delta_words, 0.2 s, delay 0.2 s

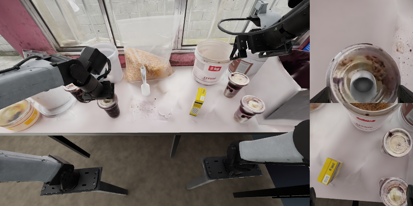R 300 255 386, -5 87 50, 100 1 9, 98. L -234 427 367, -4 91 40, 100 1 8, 71. Camera 584, -3 80 60, 100 3 0

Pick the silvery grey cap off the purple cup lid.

L left 1 down 12 away 4 tipaway 1 close 1
